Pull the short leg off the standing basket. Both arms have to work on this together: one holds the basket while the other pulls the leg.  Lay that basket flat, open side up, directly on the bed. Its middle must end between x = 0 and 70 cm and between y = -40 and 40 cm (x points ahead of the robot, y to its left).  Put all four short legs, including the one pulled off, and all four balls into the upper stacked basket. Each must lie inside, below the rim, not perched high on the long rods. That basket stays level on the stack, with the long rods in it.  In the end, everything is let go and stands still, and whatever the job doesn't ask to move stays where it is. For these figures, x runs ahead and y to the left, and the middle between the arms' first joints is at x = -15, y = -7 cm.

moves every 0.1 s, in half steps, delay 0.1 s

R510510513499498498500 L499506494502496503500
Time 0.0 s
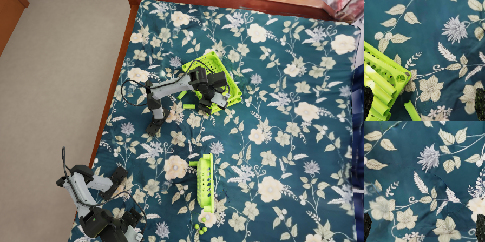C573 R449742201534591477445500417094 L542738340536589473444498417094

R520522526498494497500 L496512489503494505500
R531534545496492493500 L494518485503490510500
R537532555493492488500 L491522480504490511500
R542526556490494483500 L489524477504486511500
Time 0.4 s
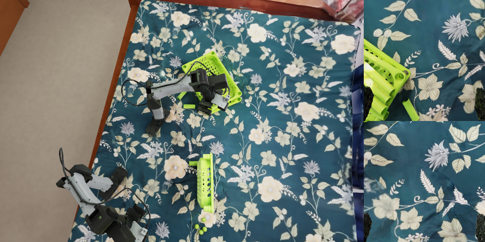C573 R453748206534592482449502414094 L542739338534591475446498416094

R544524551489496481500 L489526477505484513500
R546526547489496481500 L488528475505482513500
R547528544489498481500 L486524476507480512500
R549526543488498479500 L486526476508480514500
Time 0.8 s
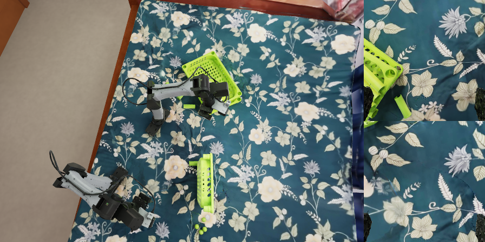C573 R459756217540590483457502410094 L541744334529593479450496413094

R550524542490498478500 L485526479508480514500
R550522542490498478494 L485528479506478515500
R552522541491500477494 L485534479506478518500
R551522544490500476492 L485536479506478518500
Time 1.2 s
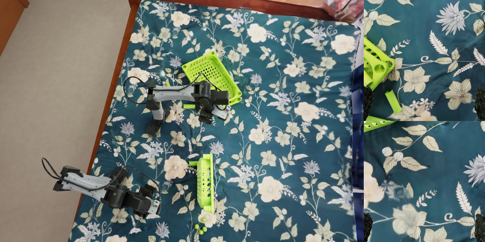C573 R465764227545588483464501407091 L539747329525595484457496410094

R553522543492500475495 L485538479507480519500
R554520545492498475493 L485538479507480519500
R556516544492498475495 L485538479507480519500
R557518545494498474493 L482540478507480519500
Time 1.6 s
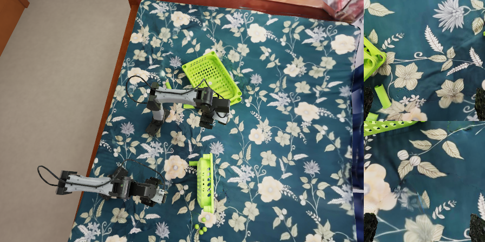C573 R472772237551584484470501405082 L538751325520597487464495407094

R560524546495498475495 L481540479507480519500
R560530546494498478494 L481540479507480519493
R561532548495498480500 L481538479507480519493
R561528548496498477493 L481538479507480519494
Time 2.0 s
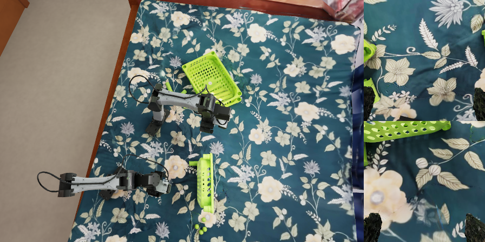C573 R478778246558580486476501403075 L537756320514599490472494404090

R561526548497498476495 L481538479507480519500
R562528550497498476493 L479540480507482519500
R563528551497496476495 L479540480507482519500
R562528554497496476493 L479540480507482519494
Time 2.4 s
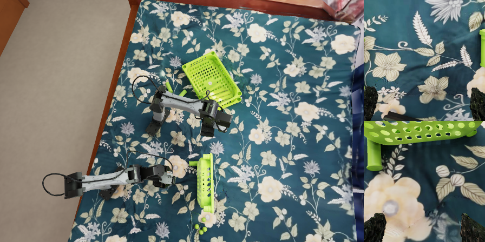C573 R485786255563577489482501402067 L536760316508599492480494402086

R562526554499496475495 L481538479507482519494
R562524554499496475500 L480538477505482520495
R560522555501496474500 L478538478505482520500
R560522555501494474500 L477538476503482521500
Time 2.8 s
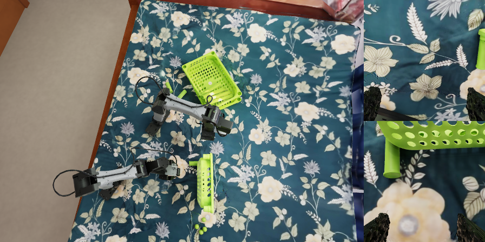C573 R492794264568573492488500401062 L535765312502600494487494401079

R556520553502496476500 L477534476503484521500
R546510538501498478500 L477528481503486517500
R541506530501500481500 L477524481501488518494
R538500524502500483500 L475522482500490516494
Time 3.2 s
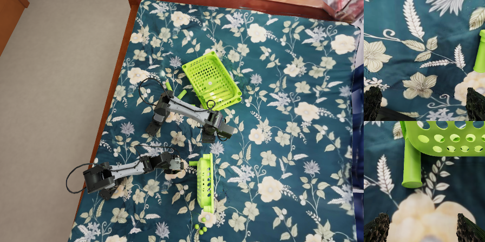C573 R498801272572569496493501400062 L534769310497600496494495400077

R537504523501500486500 L477522481498490517500
R534502522501500486500 L478520483500492516500
R533494520501500486500 L477518485500494516500
R532488516501500486500 L477518485500494516500
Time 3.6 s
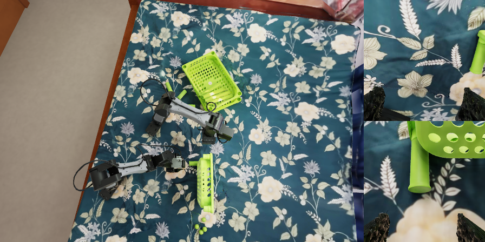C573 R501805275574567497495501400062 L534771308495600495498495400073

R533486513499502487500 L476518484500494516500
R534488510500502488500 L476518484498492517500
R536490509500502488500 L475518482498492517500
R536488509500502488500 L476518484498492517500
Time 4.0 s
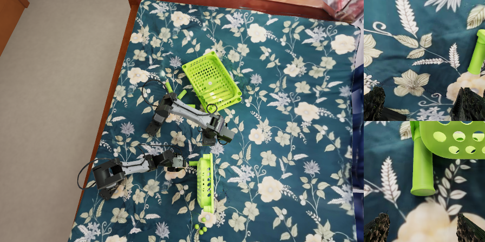C573 R503807276574567497495502400062 L534773306492600495501495400073

R533484509500502488500 L476514486499494514500
R527478507500502488500 L478512490501496513500
R526476505500502488500 L477510493500498512500
R525476506500502488500 L478510494500498512500
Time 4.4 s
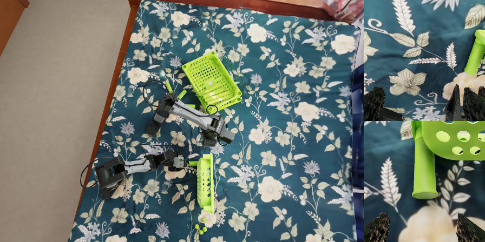C573 R504808276575566497495502400062 L533774305491599494504495400073

R524478505499502491500 L478508494500500512500
R524478505499502491500 L478508494500500512500
R522480506499502491500 L477508497500500512500
R521480504499502491500 L477508497500500512500
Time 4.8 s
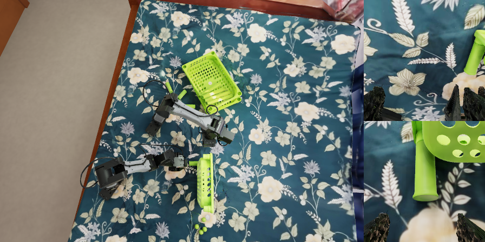C573 R504808276575566498495502400062 L533774305491599494504495400073

R521482504499502491500 L477508497501500513500
R521482504499502491500 L477508497500500512500
R521482504499502491500 L477508497500500512500
R521482504499502491500 L477508497502500511500
R520482502498502492500 L477506497502500511500
R518484503499502494500 L477506497500500512500
R513486502 L477506497500500512500
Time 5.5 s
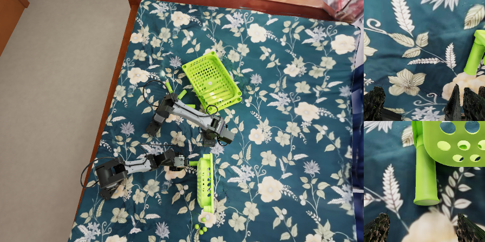C573 R506807277576564497495503400062 L533774305490599494504494400073

R507492500 L477506497502500511500
R504494500 L477506497502500511500
R504494500 L477506497502500511500
R504494500 L477506497503500512500
R504494500 L477506497502500511500
R504494500 L478506499502500511500
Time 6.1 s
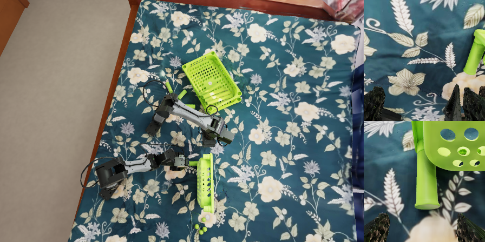C573 R506806277577564497494503400062 L533774304490599494503494400073

R504494500 L479506501502498511500
R505494501 L481506499502498511500
R504496502 L479506501502498511500
L481506499502500511500
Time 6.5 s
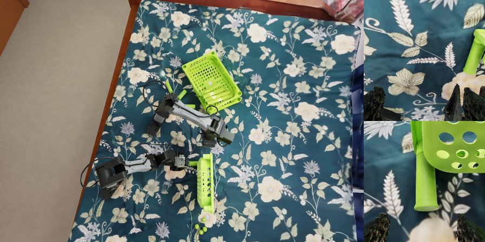C573 R507805277577563497494503400062 L533774304490599494504495400073

L481506499502500511500
L481506499502500511500
R511514498 L479506501502500511500
R520528495500496500500 L481506499502500511500
R529536494 L481506499502500511500
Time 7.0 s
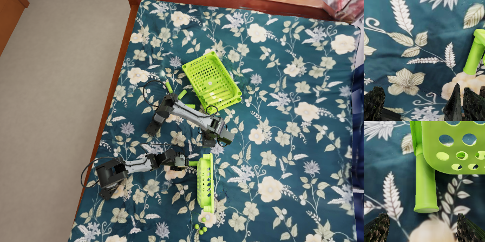C573 R508806277577563496494502400062 L533774304490599494504495400073

R529532494 L481506499502500511500
R526514496502496496500 L481506499502500511500
R525508504504494495500 L481506499502500511500
R522508506504494495500 L482504501502500511500
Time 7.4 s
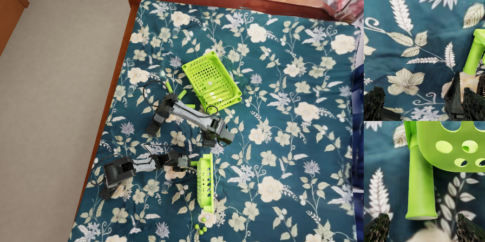C573 R511812275577564495493500400062 L533775304490599494504494400073

R522512506505494497500 L483502503501500509500
R515510503504496500500 L487500505501500506500
R515508503504496500500 L489500504
R515508503506496499500 L490500506
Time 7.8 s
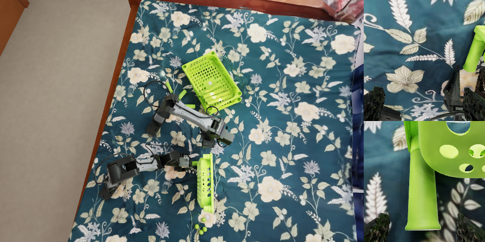C573 R513813276578563495493499400062 L532775304488599494504494400073

R515514503504494500500 L490500506
R514516501505494501500 L491498505
R510510501505494501500 L491498505
R508504502504494500500 L491498505
